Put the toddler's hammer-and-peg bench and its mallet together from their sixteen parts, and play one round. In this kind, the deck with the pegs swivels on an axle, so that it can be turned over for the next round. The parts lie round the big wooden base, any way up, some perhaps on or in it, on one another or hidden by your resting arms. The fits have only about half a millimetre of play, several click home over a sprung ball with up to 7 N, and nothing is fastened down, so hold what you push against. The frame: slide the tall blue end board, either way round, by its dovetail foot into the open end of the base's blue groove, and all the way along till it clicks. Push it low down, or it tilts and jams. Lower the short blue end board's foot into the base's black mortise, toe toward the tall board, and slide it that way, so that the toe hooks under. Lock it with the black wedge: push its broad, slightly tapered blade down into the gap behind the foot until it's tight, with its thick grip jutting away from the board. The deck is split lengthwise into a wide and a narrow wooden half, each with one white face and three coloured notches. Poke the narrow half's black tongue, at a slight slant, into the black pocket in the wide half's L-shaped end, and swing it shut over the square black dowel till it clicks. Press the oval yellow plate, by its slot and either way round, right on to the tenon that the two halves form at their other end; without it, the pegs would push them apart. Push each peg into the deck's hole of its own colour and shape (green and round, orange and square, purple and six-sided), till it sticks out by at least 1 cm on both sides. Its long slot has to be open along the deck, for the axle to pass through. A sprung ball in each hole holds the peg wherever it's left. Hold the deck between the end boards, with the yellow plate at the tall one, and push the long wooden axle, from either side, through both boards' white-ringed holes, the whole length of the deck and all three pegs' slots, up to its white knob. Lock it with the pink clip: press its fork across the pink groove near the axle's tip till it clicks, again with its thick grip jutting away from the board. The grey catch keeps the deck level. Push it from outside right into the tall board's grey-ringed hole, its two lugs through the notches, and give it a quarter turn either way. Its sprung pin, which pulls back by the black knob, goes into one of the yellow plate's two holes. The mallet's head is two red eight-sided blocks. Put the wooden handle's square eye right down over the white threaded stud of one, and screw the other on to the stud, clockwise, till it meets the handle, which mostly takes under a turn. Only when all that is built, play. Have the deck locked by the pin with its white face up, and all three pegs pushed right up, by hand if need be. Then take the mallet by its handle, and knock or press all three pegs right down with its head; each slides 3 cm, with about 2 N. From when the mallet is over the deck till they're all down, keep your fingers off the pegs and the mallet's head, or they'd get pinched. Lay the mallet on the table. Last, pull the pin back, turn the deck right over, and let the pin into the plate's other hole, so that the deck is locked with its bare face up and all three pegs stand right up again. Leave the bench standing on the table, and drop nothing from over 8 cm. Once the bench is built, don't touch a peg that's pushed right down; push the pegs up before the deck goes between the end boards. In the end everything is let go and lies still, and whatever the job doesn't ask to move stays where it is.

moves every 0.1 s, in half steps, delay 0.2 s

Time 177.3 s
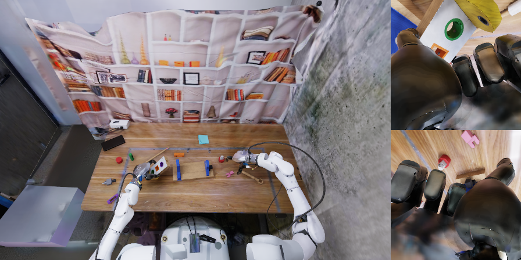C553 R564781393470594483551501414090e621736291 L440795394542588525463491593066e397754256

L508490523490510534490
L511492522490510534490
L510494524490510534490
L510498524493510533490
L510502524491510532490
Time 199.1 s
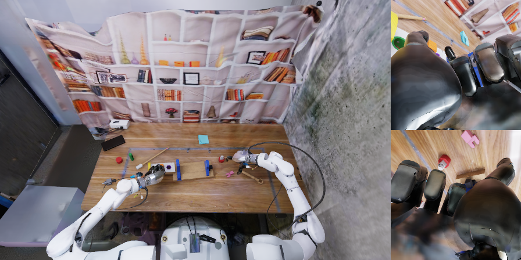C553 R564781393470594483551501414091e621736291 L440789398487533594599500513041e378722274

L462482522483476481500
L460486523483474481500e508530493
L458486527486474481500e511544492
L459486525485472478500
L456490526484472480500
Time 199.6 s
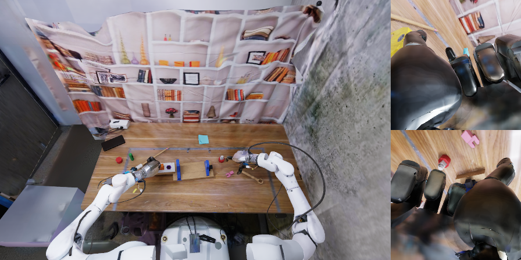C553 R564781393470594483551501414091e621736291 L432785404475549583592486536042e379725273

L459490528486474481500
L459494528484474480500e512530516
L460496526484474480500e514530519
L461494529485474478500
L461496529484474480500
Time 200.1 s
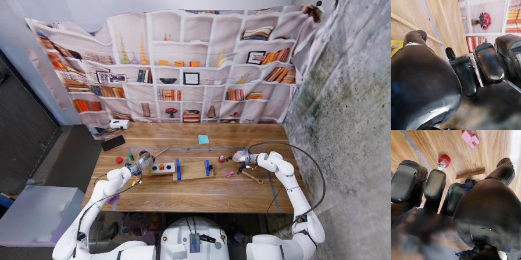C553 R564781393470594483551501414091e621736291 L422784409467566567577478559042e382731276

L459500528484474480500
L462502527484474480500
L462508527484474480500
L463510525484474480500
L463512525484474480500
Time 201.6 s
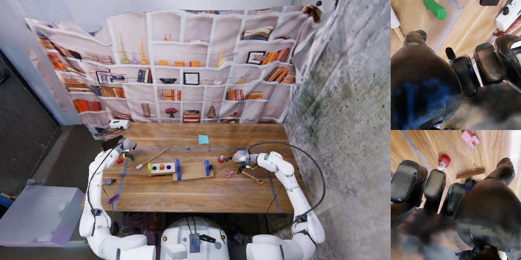C553 R564781393470594483551501414091e621736291 L394794427487599511508490599042e394738301

L483516514492488489500
L490516510493490492500
L493514508495492493500
L494514506495494493500
L493514505494494494500
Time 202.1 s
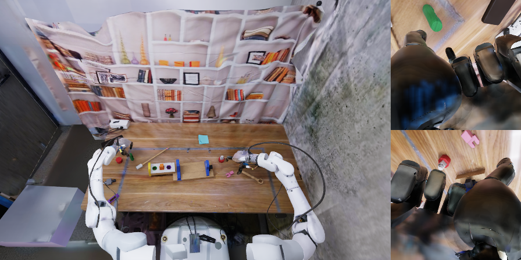C553 R564781393470594483551501414091e621736291 L389798431495600504496496600042e398735310

L493512508496494495500
L493510508497494494500
L497508505497496496500
L501504503
L504502500
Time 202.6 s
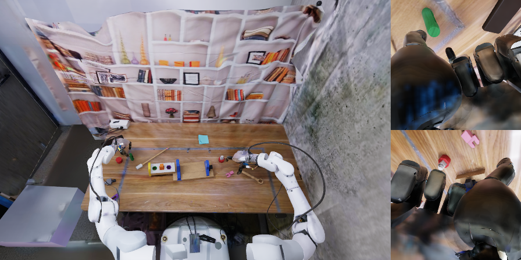C553 R564781393470594483551501414091e621736291 L387801432500600501491499600042e400733314

hold
hold
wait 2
L501520498
L503534499499502497500
L504540497e515482527
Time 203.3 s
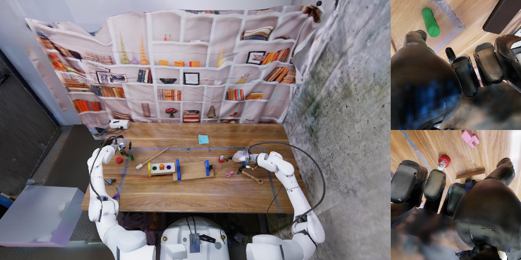C553 R564781393470594483551501414091e621736291 L387801432500600501491499600042e401732315

L503528499
L500522500
L503520499
L503514499
L502512501e512486520
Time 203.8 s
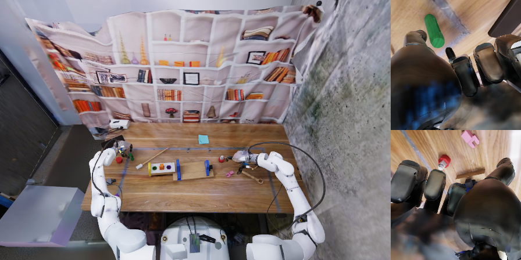C553 R564781393470594483551501414091e621736291 L387809432501600500491500600042e403730319

L502514501e512482523
L503512502
L502510501e514478524
L501506498498502499460e510482519
L503498502501502498460e507486513
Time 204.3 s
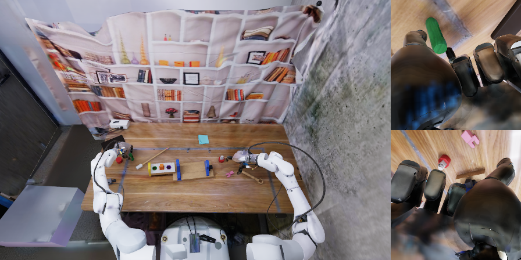C553 R564781393470594483551501414091e621736291 L387813431500600500492500600030e405728322

L501494503500500500483
L497502498499500502485
L497502498499500502485
L498500499500500500485
hold
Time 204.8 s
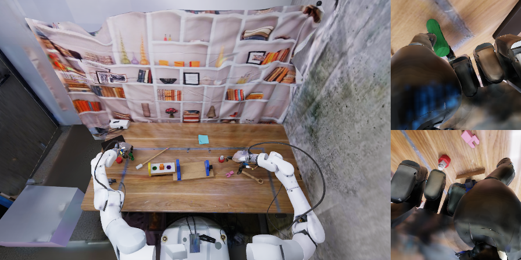C553 R564781393470594483551501414091e621736291 L388813432501600500492500600017e406727323

hold
hold
hold
L500478500
L500454500
L505424498503494504490
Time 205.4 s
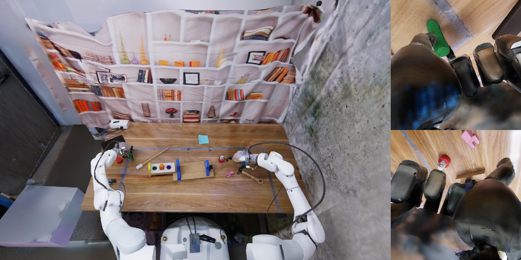C553 R564781393470594483551501414091e621736291 L388811431502600499492501600017e404728321

L510444494503494504490
L521432487503492504490
L541428472500486504490
L561412468502484505490
L582430456502486505490
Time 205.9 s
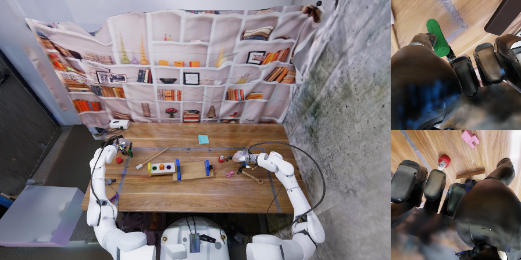C553 R564781393470594483551501414091e621736291 L391794430499600499484501599017e398738307

L588440453503488504490
L584456456503490502490
L574466461502492501490e503520474
L568472465501492503490e503514483
L568478465500490504490
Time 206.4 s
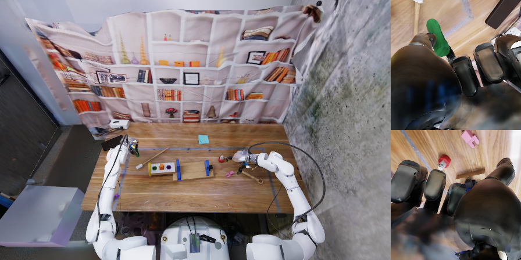C553 R564781393470594483551501414091e621736291 L410780419496600499473499596017e398747296

L572486465501490503490
L578490463500492500490
L576500462500490500490
L575510464501488503490e513510505
L578518463499490502490e511506509
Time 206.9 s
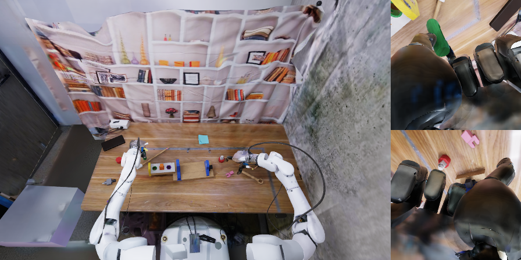C553 R564781393470594483551501414091e621736291 L424776411492600499462498593017e401751294

L556532474498492503490
L537542486499494502490
L522546489500494500490
L515540490498494499490
L511532492e502500501
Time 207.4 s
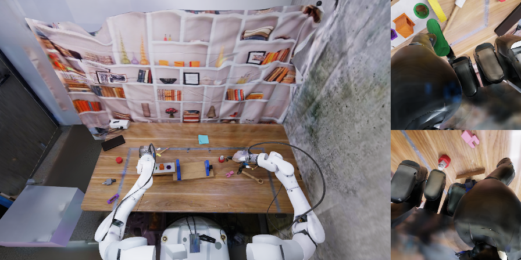C553 R564781393470594483551501414091e621736291 L435783406490599499455497589017e405754294

L509520496499496502490e495494504
L500514500
L502514501
L497516501
L498518499
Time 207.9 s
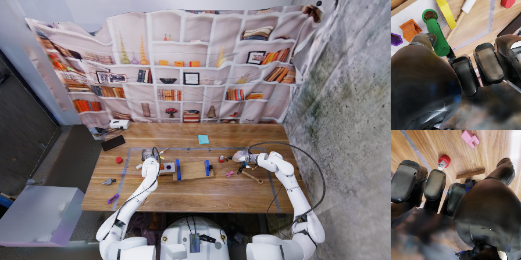C553 R564781393470594483551501414091e621736291 L437788405489599498453497588017e406755294

L498518499
L501516498e491494500
L500510500e490492501
hold
hold
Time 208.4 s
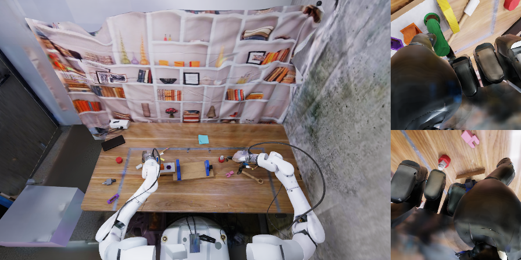C553 R564781393470594483551501414091e621736291 L437792404489599497453497588017e405755293

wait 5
L497504501501500498490
L495510502502498497490
L493508501
L498504499
hold
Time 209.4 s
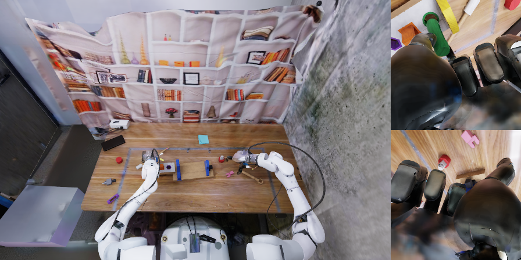C553 R564781393470594483551501414091e621736291 L436793405490600498452497588017e405755293

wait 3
L501504498
L501508498
L501512498502502501490
L500512500
L499516497
L499516497
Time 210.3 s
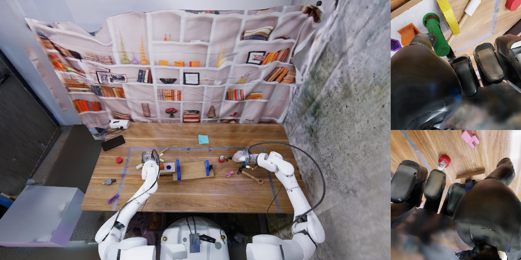C553 R564781393470594483551501414091e621736291 L436794405490600500452496588017e405756292

L499518497e493494501
L501518498e492494502
L498510499
L501512498
L500514500
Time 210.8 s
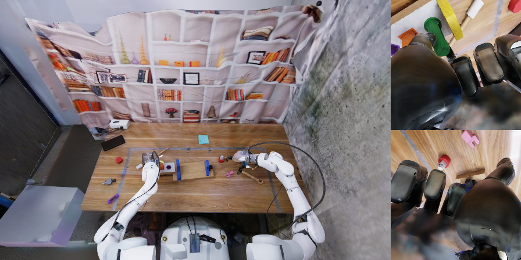C553 R564781393470594483551501414091e621736291 L436798405490600499453496588017e404755291

L499516497
L499516497
L499516497
L501516498
L501516498
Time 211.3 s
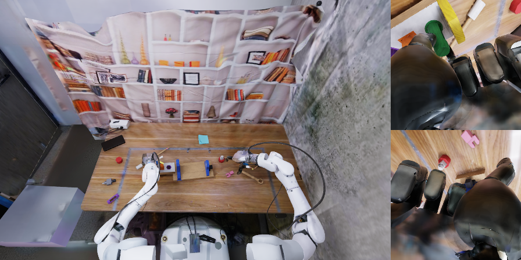C553 R564781393470594483551501414091e621736291 L436800405490600500453496588017e405756290

L499518497
L499514497
L501514498e496496503
L501516498e496496503
L501512498
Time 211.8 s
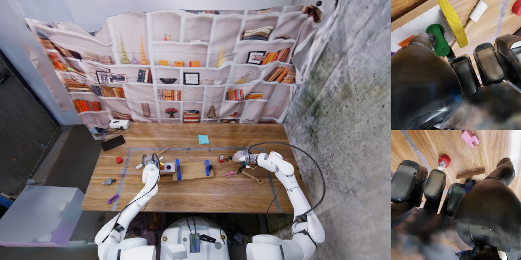C553 R564781393470594483551501414091e621736291 L435803405490600500452496588017e405756290

L501506498
L501504498
L501504498
L501504498
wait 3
L501506498
L501504498
hold
hold
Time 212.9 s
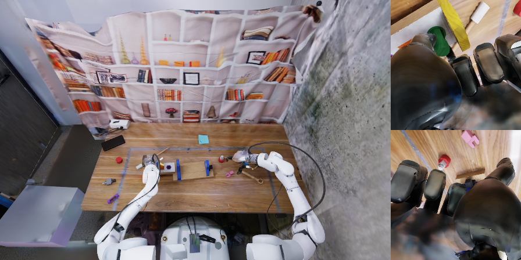C553 R564781393470594483551501414091e621736291 L435805405490599500453496588017e404756290

hold
L499498502
L500494504
L500494504502500501518
L500494504502500501518
L500494504503500499514
L498494503
L497492505
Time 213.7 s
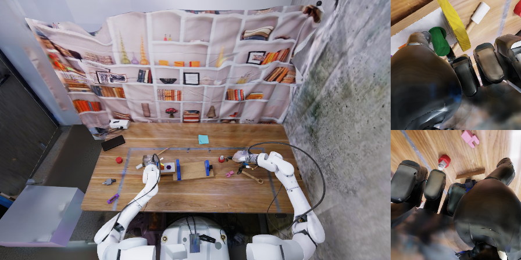C553 R564781393470594483551501414091e621736291 L436805405490599499453496588030e404756290

L497490505
L497492505
L498494503
L498496503
hold
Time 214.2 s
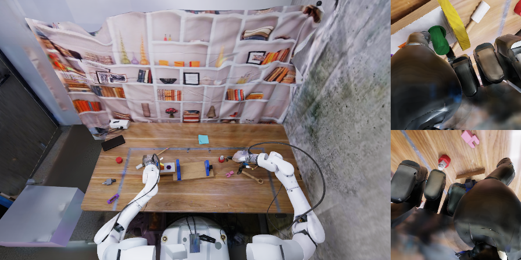C553 R564781393470594483551501414091e621736291 L435804405490600500453495588030e404756290

hold
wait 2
L500478500
L503454499
L502438501
L500436500
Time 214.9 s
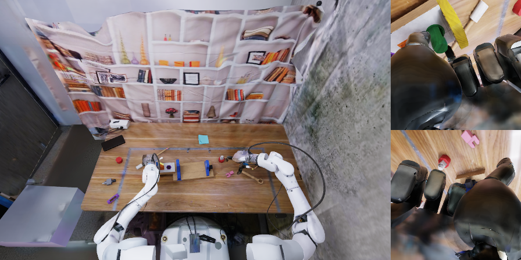C553 R564781393470594483551501414091e621736291 L435800405490600500453496588030e403755291

L493438496
L491438495
L471454479506498510516
L452470466510494519516e460470478
L453492458505494519508e462470474
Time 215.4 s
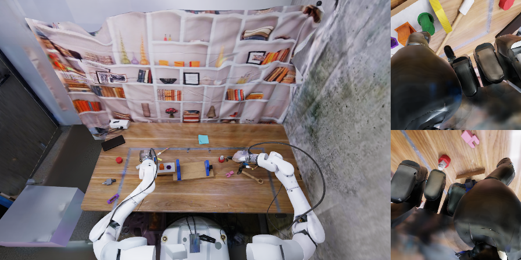C553 R564781393470594483551501414091e621736291 L432785404487599502452492587038e399750292

L454508456500494521500
L450516454498492524500
L458520460497492521500
L461528460492490518500
L453530458488488521500
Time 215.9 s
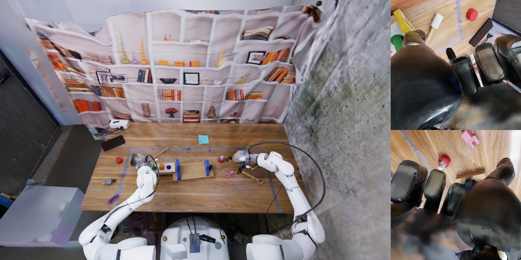C553 R564781393470594483551501414091e621736291 L419784395468595505449479583045e394747287

L461528467490490517500
L461532467486490517500e594616431
L453540460480484519500e633640418
L447548455482482511500e602596436
L447554455479482509500
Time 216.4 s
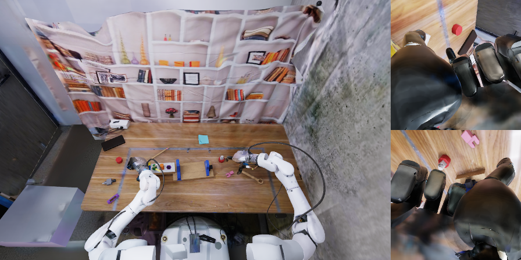C553 R564781393470594483551501414091e621736291 L408789387450586493446476580045e404757280

L450542463479486518500
L472536473482490511500
L472540473479490509500e558526494
L461542471476488514500e565526502
L458558465470486513500
